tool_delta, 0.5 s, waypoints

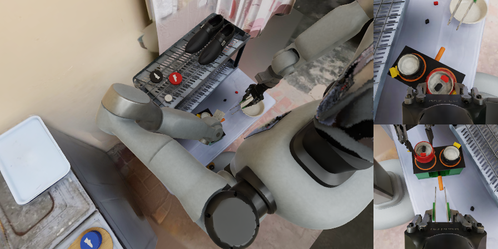R 303 887 437, -29 95 -12, -37 0 93, 37. L 145 955 316, 21 93 31, 83 0 -55, 60. Camera 1091, 0 94 34, 100 0 0

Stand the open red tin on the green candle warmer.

R500500500500500500498 L506504504500500500489
